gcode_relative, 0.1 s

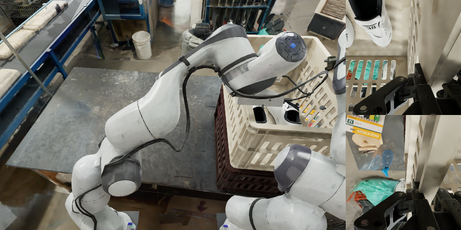R 513 -625 612, 49 -3 -87, 7 100 0, 14. L 425 -253 607, 55 -5 -83, 8 100 -1, 14. Camera -113 -7 1112, 61 3 -79, 2 -100 -2

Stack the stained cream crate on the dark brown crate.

T1 G91 G1 X0.0 Y0.0 Z0.0 A0.0 B0.0 C0.0 S0.0
T2 G91 G1 X0.0 Y0.0 Z0.0 A0.0 B0.0 C0.0 S0.4
